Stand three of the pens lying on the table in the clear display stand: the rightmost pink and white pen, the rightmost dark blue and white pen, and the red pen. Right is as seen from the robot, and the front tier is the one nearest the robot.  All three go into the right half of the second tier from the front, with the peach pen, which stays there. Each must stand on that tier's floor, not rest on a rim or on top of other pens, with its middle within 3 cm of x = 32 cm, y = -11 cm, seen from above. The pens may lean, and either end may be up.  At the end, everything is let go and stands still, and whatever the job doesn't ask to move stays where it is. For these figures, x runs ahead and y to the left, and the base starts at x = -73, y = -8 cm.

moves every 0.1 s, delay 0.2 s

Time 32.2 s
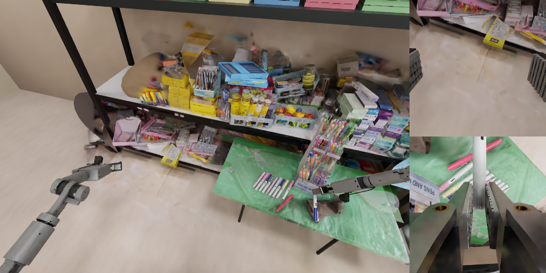C545 R621683354465585539407471479010e629628254 L390684392502566575600498500082e386632256 E500545

R539456495508513503490e512495480
R531463494507509502490e510496484
R522473494505506501490e508497489
R513485497502504500490e504498494
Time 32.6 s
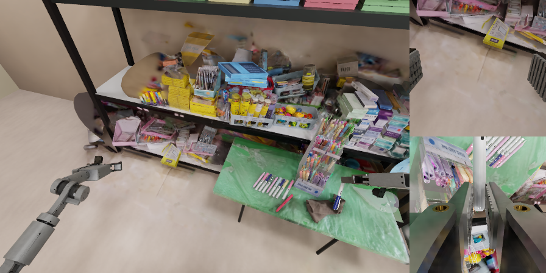C545 R638663352469577556406467494010e634627246 L390684392502566575600498500082e386632256 E500545

R505495499e502499498
hold
hold
hold
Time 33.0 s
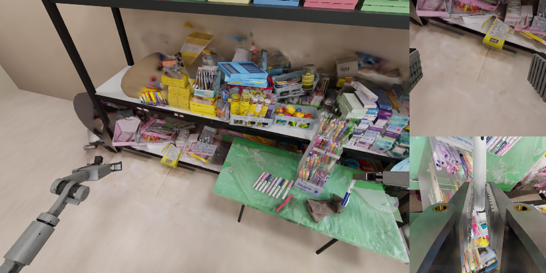C545 R642659351471576559406467497010e635626243 L390684392502566575600498500082e386632256 E500545

hold
R499499503502499500490e498501500
R496497511506498500490e494503500
R494495521511498500490e487506500
R493493528515498499490e481508500
R493490533518499498490e476509501
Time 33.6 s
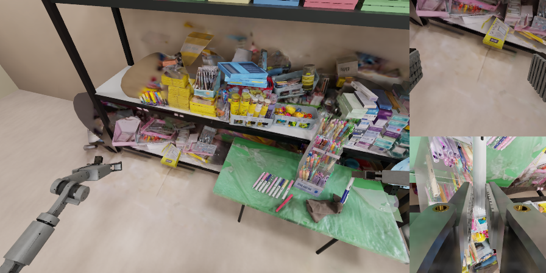C545 R641657356470570565406468491010e632627243 L390684392502566575600498500082e386632256 E500545

R495488536520501497490e472510501
R499488536520504495490e469510502
R503489533520506494490e466509502
R508491528518507494490e466508503
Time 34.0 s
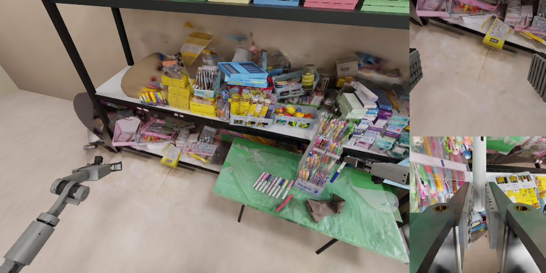C545 R640652372476550583403479484010e622631244 L390684392502566575600498500082e386632256 E500545

R511496522514509494490e468506503
R513499517512511494490e469505502
R512503511509511494490e471503502
R510506507505509495490e477502502
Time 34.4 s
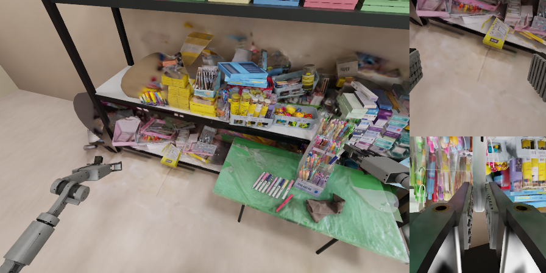C545 R646649383495528596400495496010e607634246 L390684392502566575600498500082e386632256 E500545

R508506504503507497490e484501503
R505504502502504498490e490501502
Re496500501
hold
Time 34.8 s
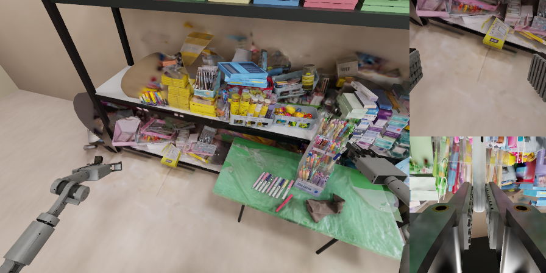C545 R649650384505524597400500505010e601634246 L390684392502566575600498500082e386632256 E500545

hold
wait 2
R498506500
R497512501
R497514502e508499495
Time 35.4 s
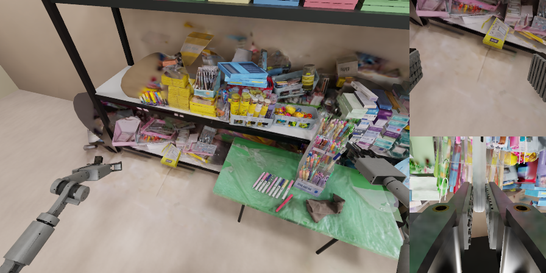C545 R649652384505524597400500505010e601634246 L390684392502566575600498500082e386632256 E500545

R498509501e512499492
R497511500
R500513500
R500513499
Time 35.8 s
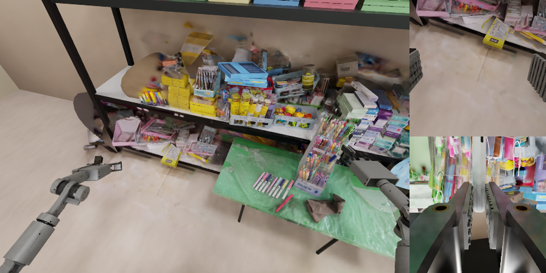C545 R648657385505524597400500505010e602634245 L390684392502566575600498500082e386632256 E500545

R500513500e509499495
R500513500e511499495
R498513499
R500513500
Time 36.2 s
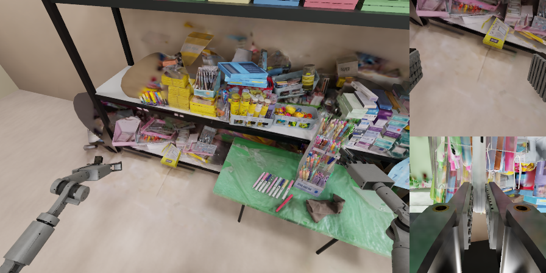C545 R648662385505523597400500505010e603634245 L390684392502566575600498500082e386632256 E500545

R500514500
R500513500e505500501
R501512500e507499500
R500514500
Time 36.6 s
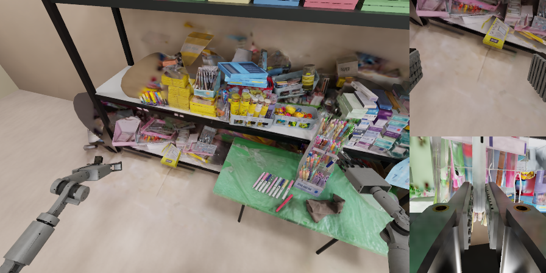C545 R648667385505523597400499505010e603634246 L390684392502566575600498500082e386632256 E500545

R500514500
R500514500
R501512500
R501512500e505500503
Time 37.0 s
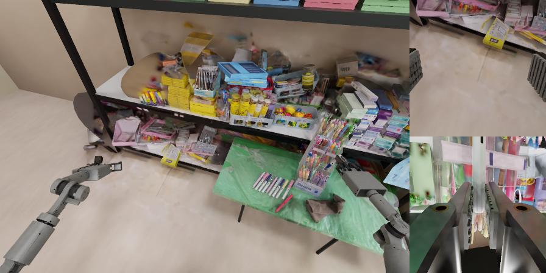C545 R649673385505524597400500505010e603634247 L390684392502566575600498500082e386632256 E500545

R501514500e506499503
R499515500
R500513500
R501511501
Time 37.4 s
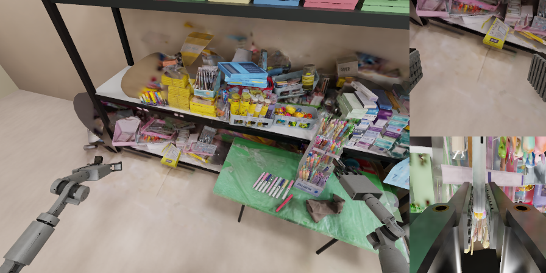C545 R649680385505524597400500505010e603634250 L390684392502566575600498500082e386632256 E500545

R501511500
R500511500
R500509500
R501508500e506499502
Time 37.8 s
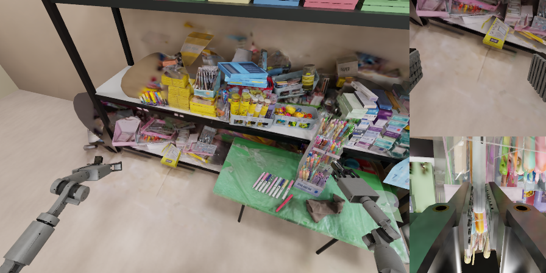C545 R649684385505524597400500505010e603634253 L390684392502566575600498500082e386632256 E500545

R501506500e507499500
R499505501
R500506500
R500506500
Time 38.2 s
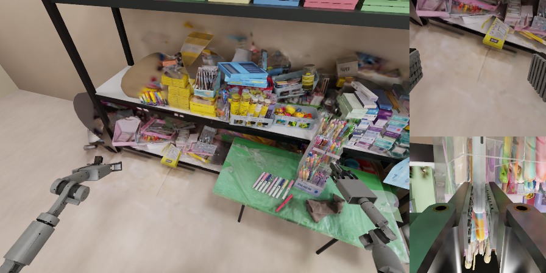C545 R649687385505524597400500505010e604634254 L390684392502566575600498500082e386632256 E500545

R500503500500500501514
R500501500500500501513
R500501500500500500512
R500501500500500500505
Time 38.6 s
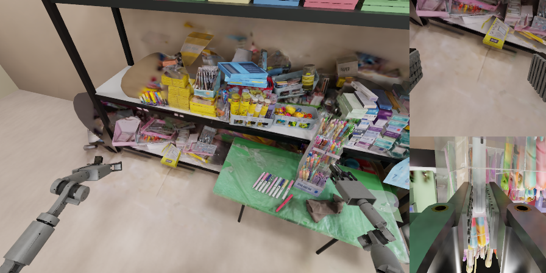C545 R649688385505524597400499505019e605634255 L390684392502566575600498500082e386632256 E500545

R500494498e506500490
R500489496e507500483
R500488494
R500492495
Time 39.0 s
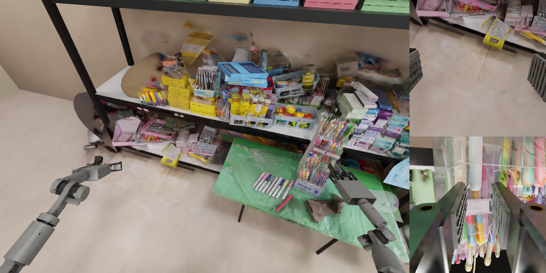C545 R649685384505523597400499505021e606634252 L390684392502566575600498500082e386632256 E500545

R500497498
hold
hold
hold
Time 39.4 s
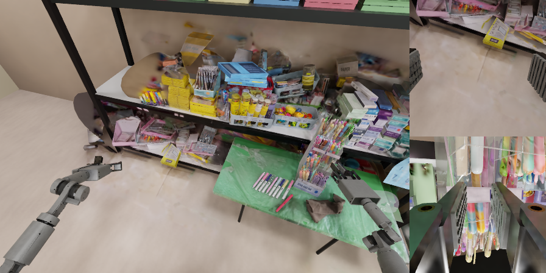C545 R649684383504523597400499505021e607634249 L390684392502566575600498500082e386632256 E500545

R498498502500499499500e501500500
R490492508500495496500e504500502
R480486514501490493500e507499505
R472481518501486489500e510499508
R463478521501483486500e512498509
R457478520501480484500e514497511
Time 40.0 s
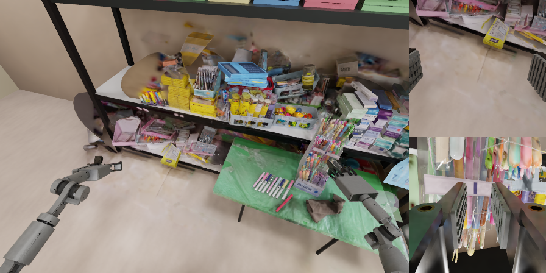C545 R641679388494524597401510491021e610633251 L390684392502566575600498500082e386632256 E500545

R455482516499478482500e516496513
R456487512498477479500e517495514
R459493507497477477500e518495515
R466500502496479477500e518494515
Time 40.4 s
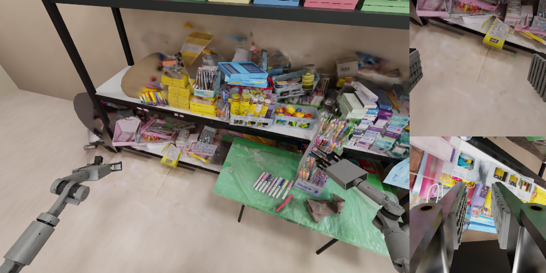C545 R621672395469531590416535459021e616632256 L390684392502566575600498500082e386632256 E500545

R476506498495480476500e519493515
R486510495494482476500e518492516
R497511494494484476500e517492515
R506511493494487477500e515492514
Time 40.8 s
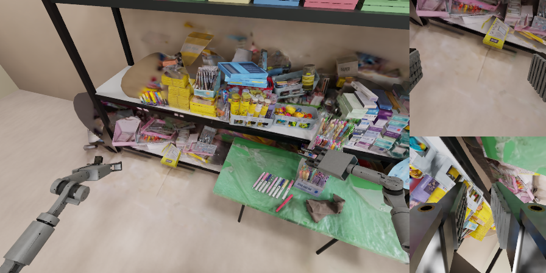C545 R610675395459552575450555434021e624629262 L390684392502566575600498500082e386632256 E500545

R514509494495490479500e514493512
R517508495495492481500e512493510
R517505497496494484500e510494509
R515502498498496488500e507496506
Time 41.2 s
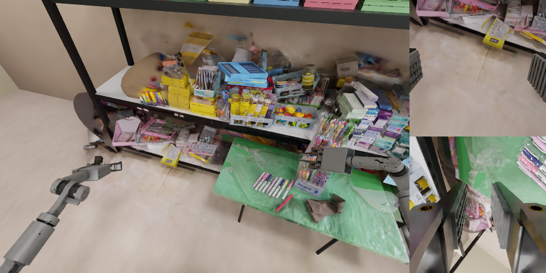C545 R615680391469573561484559421021e630626267 L390684392502566575600498500082e386632256 E500545

R509500499499498494500e504498503
R503500500e501499502
hold
hold
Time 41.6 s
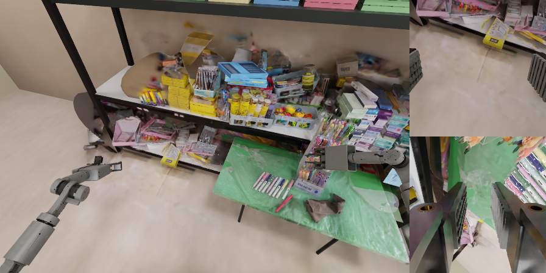C545 R618680391473576559491559420021e632625269 L390684392502566575600498500082e386632256 E500545

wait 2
R496505498498500499500e498500501
R486519491495498497500e495501503
R474537483491495495500e491502505
R464551474487493493500e486502509
R458557465485491489500e483503511
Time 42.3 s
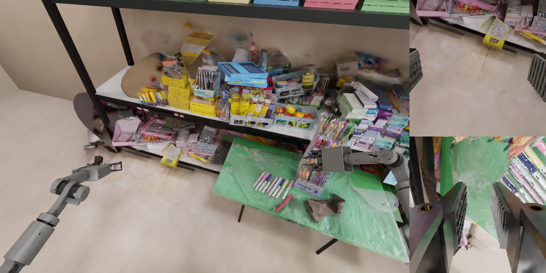C545 R611692385476583549499551414021e629625272 L390684392502566575600498500082e386632256 E500545

R457559458484488486500e481502512
R461555456485486483500e479502514
R469547458488485481500e478501513
R476538463491484480500e478500513
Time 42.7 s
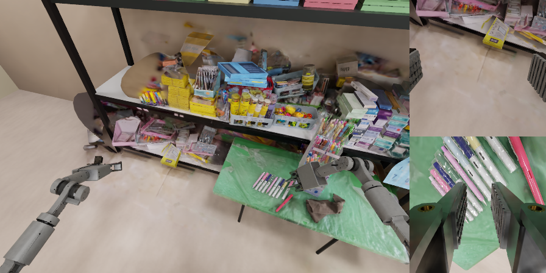C545 R597715369488595527520529407021e622626276 L390684392502566575600498500082e386632256 E500545

R485529471494483478500e479499513
R490518480498483479500e481499512
R494510489501485481500e484499509
R497504497502487485500e486498509
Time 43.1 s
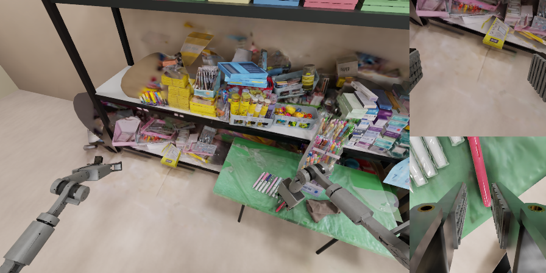C545 R590728356518597519552507415021e613625282 L390684392502566575600498500082e386632256 E500545

R498501501502490489500e490498507
R499500501501494493500e493499504
R498499501501498497500e497500502
hold
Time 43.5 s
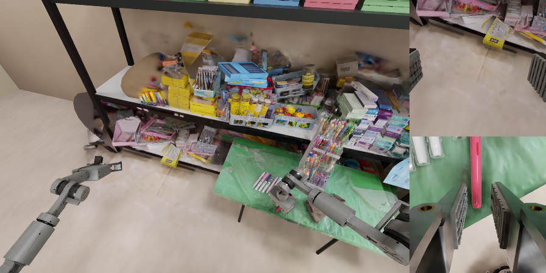C545 R589729356529593523562500422021e610625284 L390684392502566575600498500082e386632256 E500545

hold
hold
hold
R500504499
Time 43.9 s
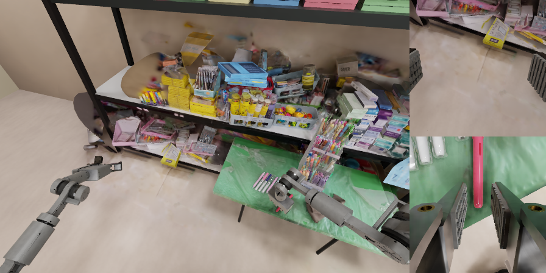C545 R589729356530592524562500422021e609625285 L390684392502566575600498500082e386632256 E500545

R499508499499499501500
R499509499
R501508499
R500508499
R500508500
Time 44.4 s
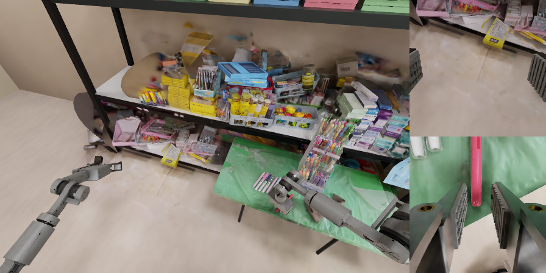C545 R589733355529593523563500422021e607625285 L390684392502566575600498500082e386632256 E500545

R500508500
R500508500
R500507500
R500506499
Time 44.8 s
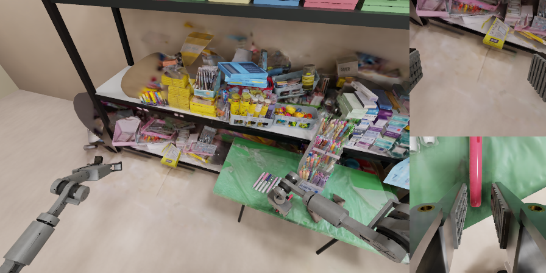C545 R589736355529593523563500422021e606625285 L390684392502566575600498500082e386632256 E500545

R500504500500501500494
R500502500500501500494
R499501500500500500490
R499501500500500500495
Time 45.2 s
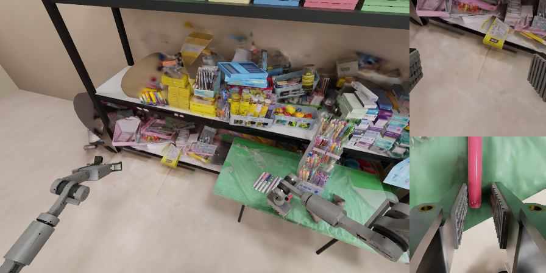C545 R589738355529593523562500422015e605625286 L390684392502566575600498500082e386632256 E500545

R500501500500500500493
R500500500500500500495
R500500500
hold
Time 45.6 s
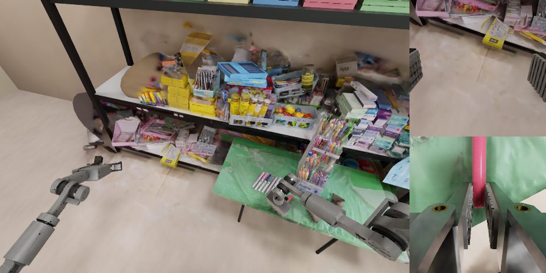C545 R589738355529593523563500422010e604625286 L390684392502566575600498500082e386632256 E500545

hold
R500494499
R500489499
R499487500
R499487500
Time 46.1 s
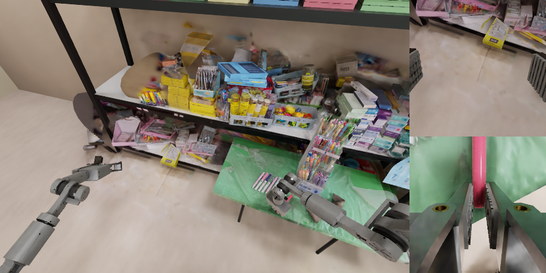C545 R588735355529593523562500422010e605625285 L390684392502566575600498500082e386632256 E500545

R499492500
R499492500
R498488499
R499491500
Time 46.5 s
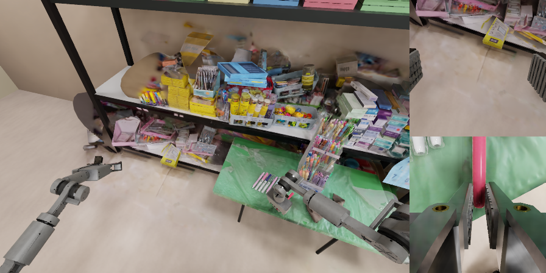C545 R588730355529593523562500422010e608625284 L390684392502566575600498500082e386632256 E500545

R500498500
hold
hold
hold
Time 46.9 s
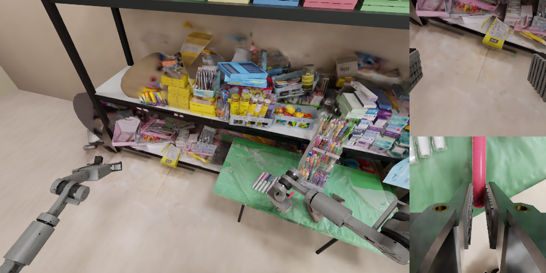C545 R587729355528593523562501422010e609625283 L390684392502566575600498500082e386632256 E500545

R499498501501502502490e502501498
R497495503503509506490e505501495
R496491506504518512490e509502493
R497484511506526518490e514503489
R500473519508532522490e518503485
R506463525510536524490e521503483
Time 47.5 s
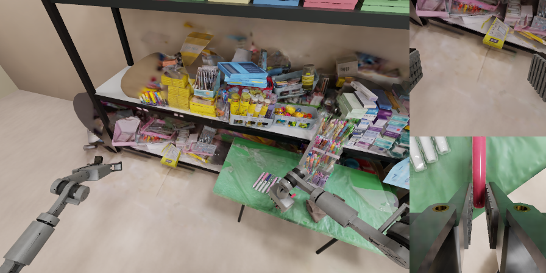C545 R585723358515596523532518407010e614626280 L390684392502566575600498500082e386632256 E500545

R513452532512538526490e523502481
R522442535513537526490e524501479
R529431535514535525490e525499479
R534425531514532525490e525498479
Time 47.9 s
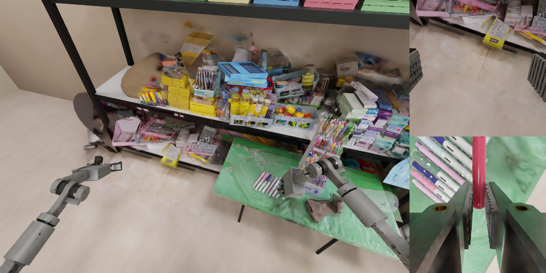C545 R591700372494592539466535413010e623626272 L390684392502566575600498500082e386632256 E500545

R535422526514528523490e524497479
R533423519514524520490e522496481
R529431511512519517490e519496482
R523442505510514513490e516496486
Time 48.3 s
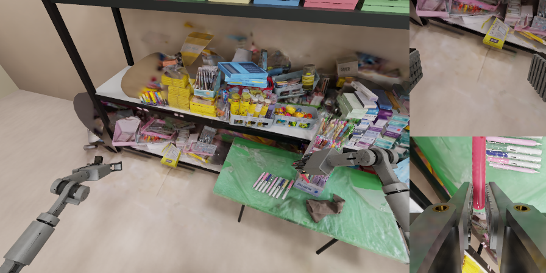C545 R604670382486578560426532441010e631626265 L390684392502566575600498500082e386632256 E500545

R515455503508509509490e512497489
R509475500504504505490e507498494
R504491500e503499497
hold
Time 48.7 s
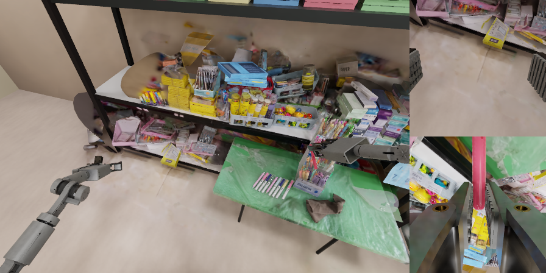C545 R611650384484568571414526456010e636624260 L390684392502566575600498500082e386632256 E500545

hold
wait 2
R497500501501500501490e497502497
R491499505504498505490e491505493
R487496509508497510490e484509487
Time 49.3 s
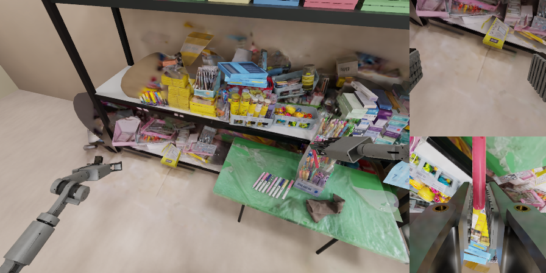C545 R611650384484568572414526457010e635625258 L390684392502566575600498500082e386632256 E500545

R491493512511499514490e477512483
R502490515514503516490e471513481
R518490515516509516490e467513479
R538494511515515515490e466511478
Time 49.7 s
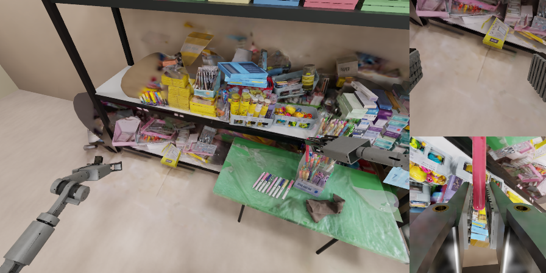C545 R607645390471549582411517459010e627629253 L390684392502566575600498500082e386632256 E500545

R555502503513519512490e467509480
R566512494510522510490e467507481
R564519486506521508490e472505484
R552521484503518505490e479503488
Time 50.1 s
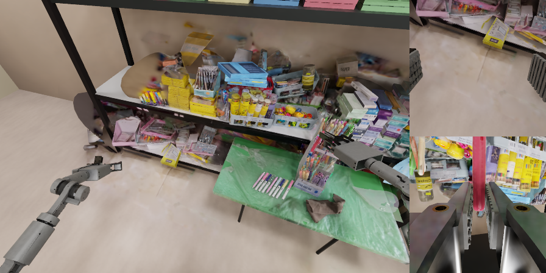C545 R629644392489526596401506487010e614632245 L390684392502566575600498500082e386632256 E500545

R531515488501511502490e487501492
R510507494500504501490e495500497
R501501499
hold
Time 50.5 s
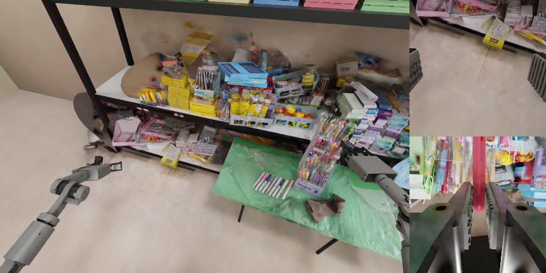C545 R645651387506523597400502505010e607633241 L390684392502566575600498500082e386632256 E500545

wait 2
R500506502
R499511504
R498514505500499500490
R498511504e508499501
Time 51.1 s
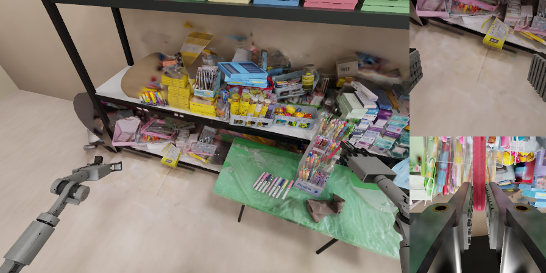C545 R645654388506523597400502505010e607633242 L390684392502566575600498500082e386632256 E500545

R499511502e508499499
R499513500
R500513500
R500513501
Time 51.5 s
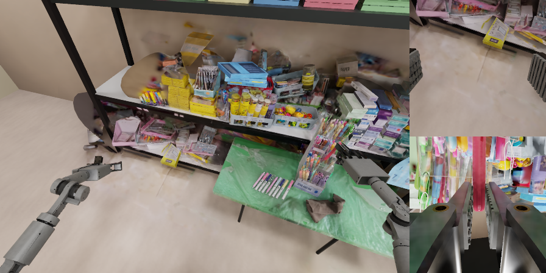C545 R644658389505523597400502505010e607634243 L390684392502566575600498500082e386632256 E500545

R500513501
R500512500e502500501
R500512500e504500500
R500514500
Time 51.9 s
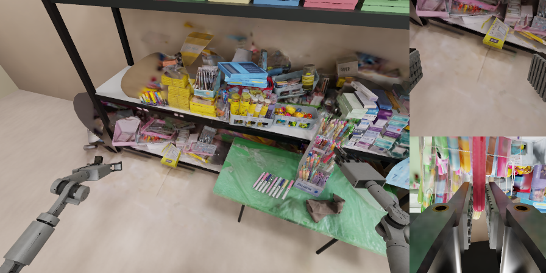C545 R644663389505522597400502505010e606634245 L390684392502566575600498500082e386632256 E500545

R502515499
R501510500
R501510500
R501513499e501500503
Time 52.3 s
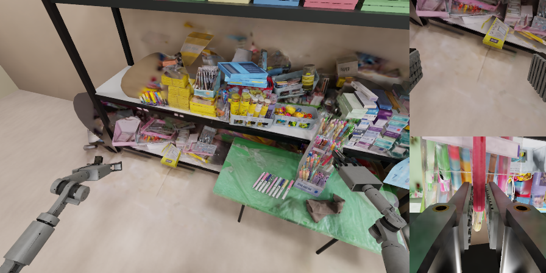C545 R645669388505523597400502505010e605634246 L390684392502566575600498500082e386632256 E500545

R501514499e502500503
R500512500
R502511500
R501513500
